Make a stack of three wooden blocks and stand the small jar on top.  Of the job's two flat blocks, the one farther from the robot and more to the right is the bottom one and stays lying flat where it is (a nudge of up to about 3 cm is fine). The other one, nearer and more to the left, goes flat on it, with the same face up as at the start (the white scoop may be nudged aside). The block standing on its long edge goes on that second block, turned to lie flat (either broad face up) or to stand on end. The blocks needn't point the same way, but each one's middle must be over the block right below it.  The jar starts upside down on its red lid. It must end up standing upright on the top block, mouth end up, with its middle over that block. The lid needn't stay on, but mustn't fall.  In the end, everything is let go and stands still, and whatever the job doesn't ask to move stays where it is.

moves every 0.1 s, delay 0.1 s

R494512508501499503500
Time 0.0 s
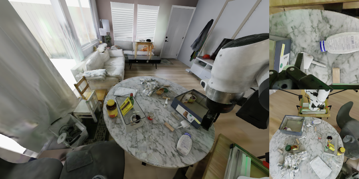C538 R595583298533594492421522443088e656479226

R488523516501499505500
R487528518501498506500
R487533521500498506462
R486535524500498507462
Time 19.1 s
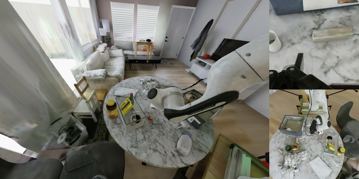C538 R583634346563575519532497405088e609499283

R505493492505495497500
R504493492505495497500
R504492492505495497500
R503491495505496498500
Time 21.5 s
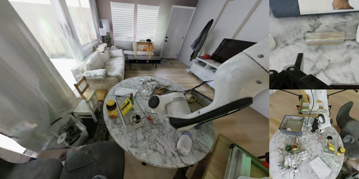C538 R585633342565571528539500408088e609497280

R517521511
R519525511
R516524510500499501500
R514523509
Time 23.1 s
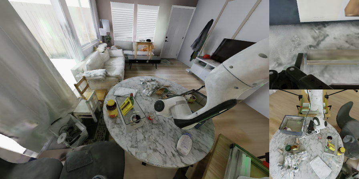C538 R598646349566570529541499409088e609502287

R500505501
R501504501
R501503500
hold
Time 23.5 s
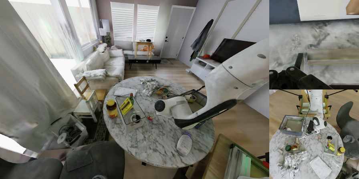C538 R598647349565571529541499409088e609502287

hold
hold
hold
R499499500500499500460
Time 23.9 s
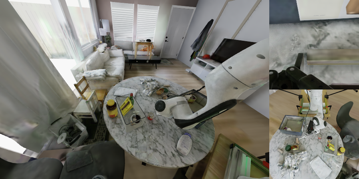C538 R598647349564571529541500409088e609502287

R499499500500499500460
R500499500500499500460
R500499500500500500460
R500499500500500500460
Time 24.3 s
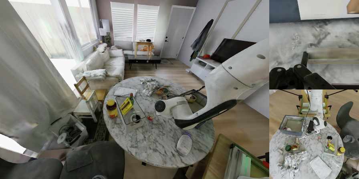C538 R598647349564571529542500409075e608502287

R500499500500500500460
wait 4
R498488499500500501490
R495477498499499503490
R492465500495498510490
R491456502491497516490
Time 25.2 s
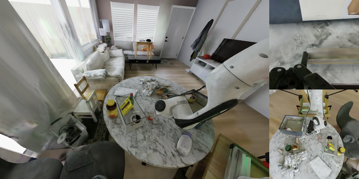C538 R597646350563572530542501409075e610501286

R493451508488497521490
R496449515487497524490
R497451521486496524490
R496453525486495524490
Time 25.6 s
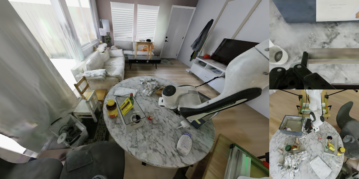C538 R592632355543587522545501411075e621491280

R492457530486494524490
R489460534486494524490
R487466538487494522490
R485471542488494520490
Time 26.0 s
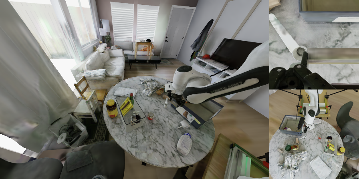C538 R591619365520597511548500412075e630487277

R484479537489494517490
R483485538488494516490
R481491540487494516490
R482495539487495515490
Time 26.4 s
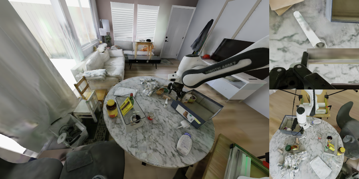C538 R588612376503600504552502414075e633488281

R483500544487495516490
R483504548486494518490
R484506543487494517490
R489514544486494519490
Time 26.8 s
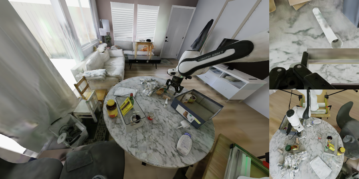C538 R587611387489599494555501416075e634494291

R493521543485494520490
R494519536487495518490
R500525533486495520490
R502528528485495522490
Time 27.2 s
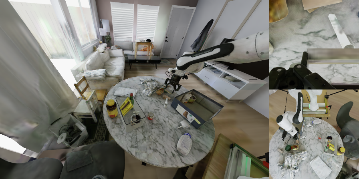C538 R588616395478596483557499418075e636504302

R500522521488496519490
R502522519488497519490
R502518515488497519490
R501515513489496519490
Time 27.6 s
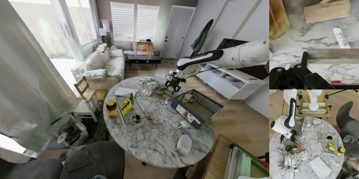C538 R592626399464588470560497420075e642517313

R500510513492497517490
R499508512493498516490
R498505509493498515490
R498503508493498514490
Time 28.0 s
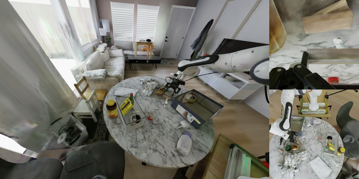C538 R594631401457582463561496421075e645527318

R498502508494498513490
R499502508495499513490
R500501508495499513490
R500501507495499513490
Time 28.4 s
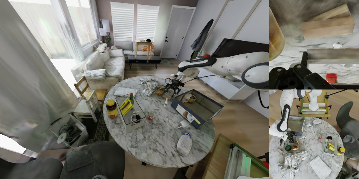C538 R595633401453577458563496422075e647534321

R500499507496499512490
R498497507498500510490
R497495507499500509490
R497492505499500508490
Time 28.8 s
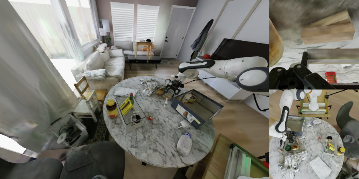C538 R596635402450575456563496422075e648538322

R497491504499499508490
R497491504499499508490
R499494504499500506490
R500497504500500504490
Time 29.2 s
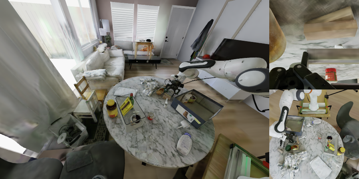C538 R595633402447572455563498423075e648540323

R500500502
hold
R498500499
R498499499
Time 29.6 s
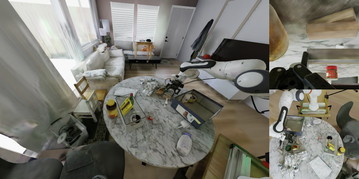C538 R595633403445571455563500423075e649542323

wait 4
R501505499
R501509499
R501512500
R501515500
R501515501
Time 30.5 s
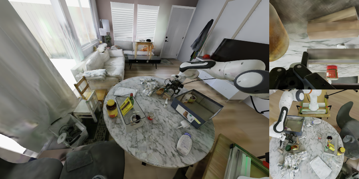C538 R595634402445570455563500423075e649543323

R501515503
R502515504
R502515505
R502513505
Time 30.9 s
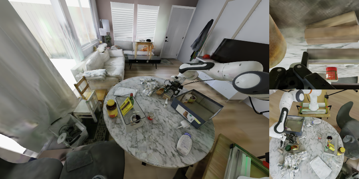C538 R595637402445569454563499423075e649544324

R502511505
R502509505
R502507506
R502507506
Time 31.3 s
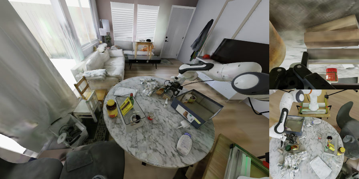C538 R595638402444569454563499423075e649545324

R502507505
R502507504
R502506502
R501503501
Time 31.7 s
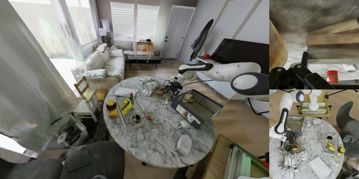C538 R595639403445571455563500423075e649546324

hold
hold
hold
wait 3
R500500500499500500514
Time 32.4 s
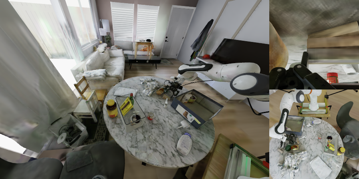C538 R595640403446571455564500423075e648546324

R500500500499500500513
R500500499499500500513
R500500499499500500507
hold
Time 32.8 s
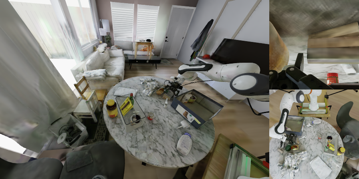C538 R595640403446571455563500423088e648546324

hold
hold
hold
hold
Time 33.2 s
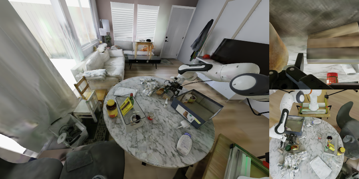C538 R595640403446571455564500423088e648547324

hold
hold
R500486500
R499474500
R484460501501500499500
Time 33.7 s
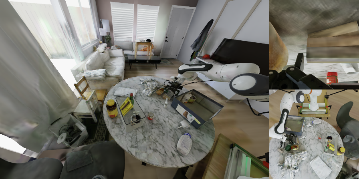C538 R595638403446571455564499423088e648546324

R469449501502500498500
R459453493502499498500
R455462485502499497500
R457473477501499497500
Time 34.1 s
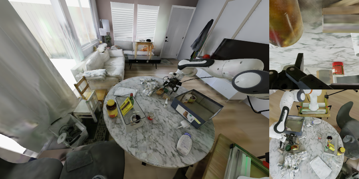C538 R585626404447573456564500423088e645541323

R470485478
R475487474501500498482
R477485469501501499482
R474482464501501499485
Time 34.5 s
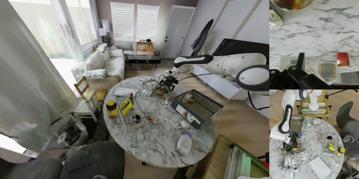C538 R574622399450574455566499425075e640534321

R479482467501501499495
R479482463
R478483460
R476483455
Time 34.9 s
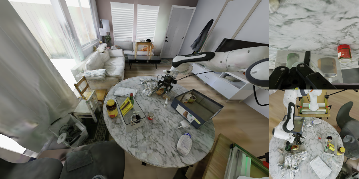C538 R567618393451574455567499426069e639527318

R482486460501501500500
R485492457
R486497454
R484501449500502500500
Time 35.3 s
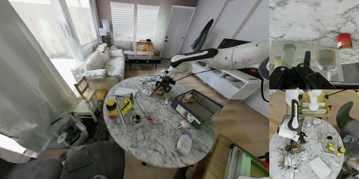C538 R559615383451574454567499426069e638518313

R489501455
R492506455501501501500
R494511454
R495515452501501502500
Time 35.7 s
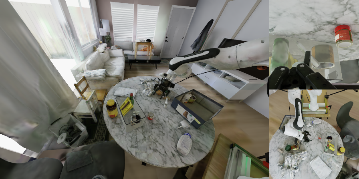C538 R554617373451573453567498426069e637513310

R498514457
R501514461501500501500
R503512467501500502500
R504510471
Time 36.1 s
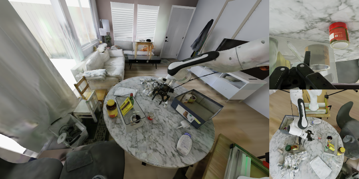C538 R551624362450572451568497427069e637511309

R504508474
R504506477
R504504479
R505502481502501501500
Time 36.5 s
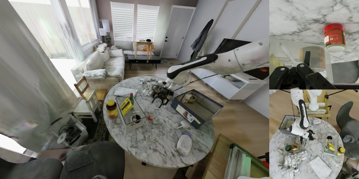C538 R551627358450571451568497427069e636511308

R505501482
R505501483
R505502483502501502500
R505500485
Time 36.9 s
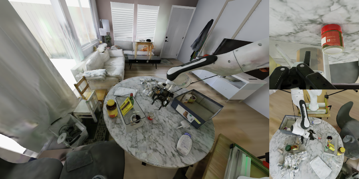C538 R550629355449570450568497427069e636510308

R506499487
R506497490
R506496491
R506496491
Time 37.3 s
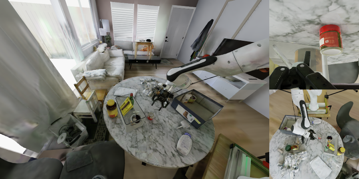C538 R550630354449570450568497427069e636510308

R506496491
R506496490
R506499488
R505502489
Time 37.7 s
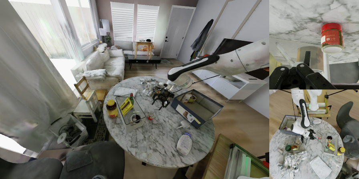C538 R551628354447571453567501426069e637508306

R502504491
R500504496
R499502499
R498501502
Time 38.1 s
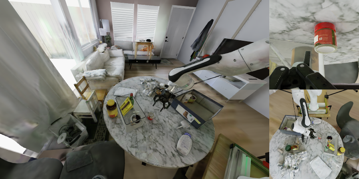C538 R552629351448571452568500426069e637507305

R498500503
R498500503
R498500503
R498500503
R498500503
R498500503
R499501502
hold
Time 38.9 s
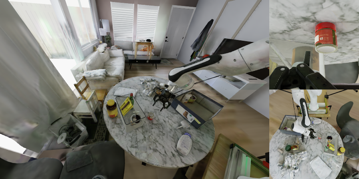C538 R552628352448571452568500426069e637507305

hold
hold
hold
hold
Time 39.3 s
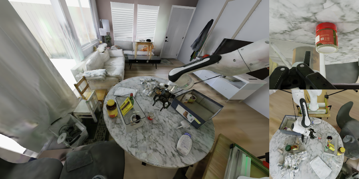C538 R552629352448571452567500426069e637507306

hold
hold
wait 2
R492509492
R484518486
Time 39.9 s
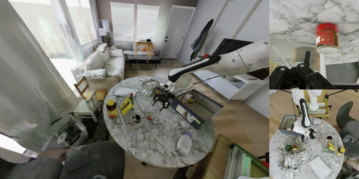C538 R551629352448570452567500426069e637508306

R484518487
R482523486
R483523488
R484522489
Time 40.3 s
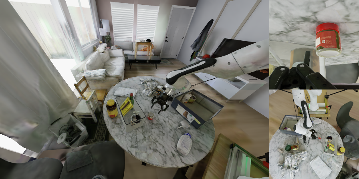C538 R547634348448569450569499427069e636510308

R486520490
R490514493
R492512494
R494510495
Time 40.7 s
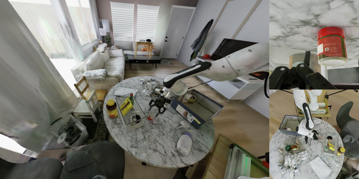C538 R543638345448569450569499427069e634513309

R494510495
R494511494
R494511494
R494511493
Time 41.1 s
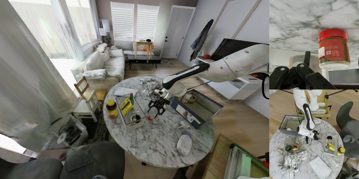C538 R542640344448569450568499427069e633514310

R495509494
R497507496
R498505497
R499504498
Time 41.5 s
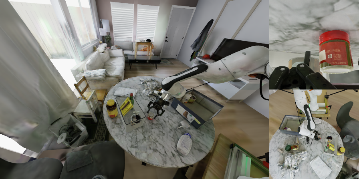C538 R541642343448569450568499427069e633515311

R499504498
R499504498
R500503497
R501502498
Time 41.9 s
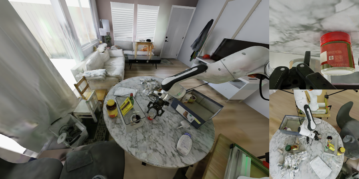C538 R540643343448570451568499426069e632515310

R502500499
R502499500
R502498500
R502498500
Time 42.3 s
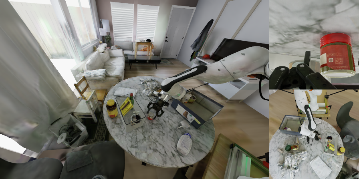C538 R540643343448570452568500426069e632515310

R502498500
R503498500
R502498500
R502499500
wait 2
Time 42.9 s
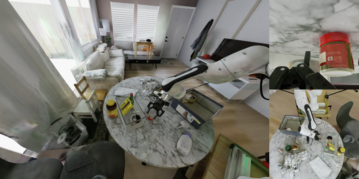C538 R540643343448571452568500426069e632514310

hold
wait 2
R499500500500499500460
R499500500500499500460
R500500500500499500460
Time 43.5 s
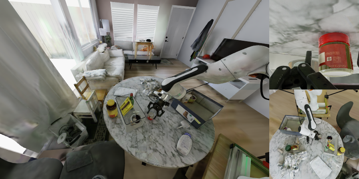C538 R541643343448571452568500426057e632514310

R500500500499500500460
R500499501499500500460
R500499501499500500460
R500500501499500500460
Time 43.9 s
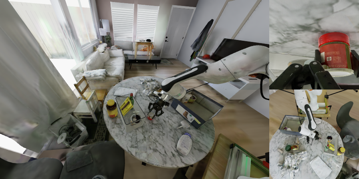C538 R540643343448571452568500427044e632514310

R500500501499500500460
hold
hold
hold
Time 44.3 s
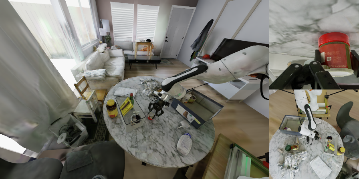C538 R541643343448571452568499427044e632514310

hold
R501490502501500499490
R503480503502500498490
R506477503508499492490
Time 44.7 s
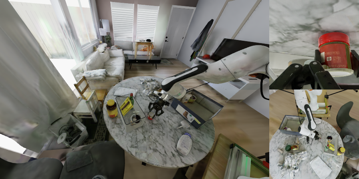C538 R541642343448571452568500427044e632513309

R509475501513498486490
R514480495517497481490
R517484491520497479490
R521490487521498478490
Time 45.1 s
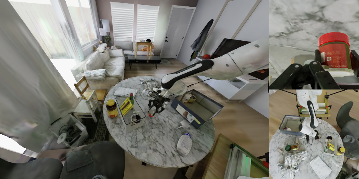C538 R541635345460582459570499429044e628506302

R525494487522498478490
R527498486522498479490
R527500487522498480490
R526501486522498481490
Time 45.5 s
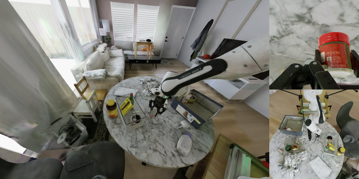C538 R545634342478594474573498431044e623498292

R525501486523498482490
R523501486523498483490
R522500485522498483490
R521500485522498484490
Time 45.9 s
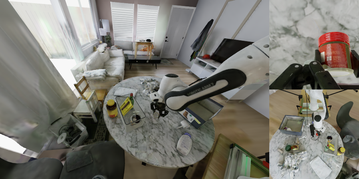C538 R552635339502600497574497433044e618493282

R519500485522497485490
R518500485521497486490
R517501483521497486490
R518502483520497485490
